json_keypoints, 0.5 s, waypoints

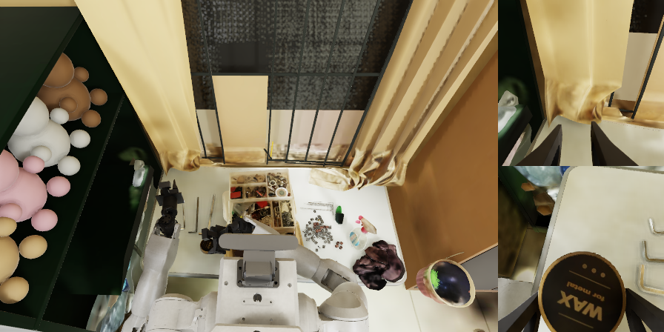R 347 206 163, -11 71 -70, 99 15 0, 66. L 555 366 332, 98 14 -16, 14 -99 0, 23. Camera -89 -1 1424, 56 3 -83, 2 -100 -2
{"right": {"points": [360.0, 121.0, 246.6, 304.0, 199.0, 162.8, 389.1, 212.3, 162.6]}, "left": {"points": [437.7, 349.0, 351.8, 558.0, 344.5, 332.4, 551.8, 387.5, 332.3]}}

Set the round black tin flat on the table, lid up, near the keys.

{"right": {"points": [355.5, 225.6, 196.7, 305.0, 295.5, 105.0, 379.9, 308.5, 105.1]}, "left": {"points": [437.6, 349.2, 351.5, 557.9, 344.2, 332.2, 551.8, 387.6, 332.1]}}
